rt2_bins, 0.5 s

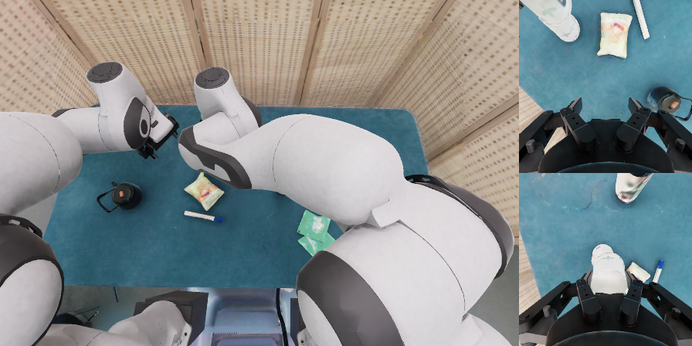R 521 92 156, -2 3 -100, -100 0 2, 60. L 532 292 159, 2 -1 -100, -84 54 -3, 85. Camera 173 -28 869, 37 1 -93, 6 -100 1

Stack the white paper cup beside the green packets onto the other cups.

0 127 128 128 128 128 129 75 128 128 128 128 128 127 0
